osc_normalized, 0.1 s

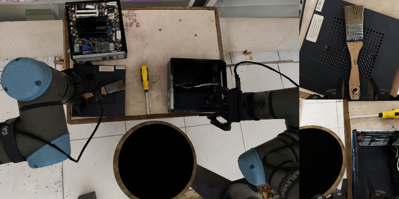R 349 -249 60, 14 55 -82, 97 -24 0, 27. L 487 118 49, 1 -17 -99, -99 -10 0, 39. Camera 358 23 730, 10 -15 -98, -24 -96 13

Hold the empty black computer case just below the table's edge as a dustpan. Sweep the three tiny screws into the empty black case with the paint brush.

[0.002, 0.002, -0.011, 0.000, 0.000, 0.000, 0.39, -0.003, 0.002, -0.011, 0.000, 0.000, 0.000, 0.11]
